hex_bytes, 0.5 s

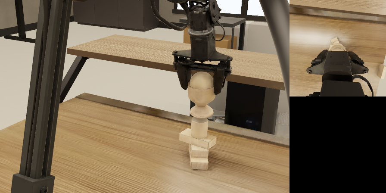R 99 212 639, 10 97 21, 90 0 -43, 47. Camera 352, 0 35 94, 100 0 0

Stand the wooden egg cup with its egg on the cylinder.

80380183A80D7D47FB003
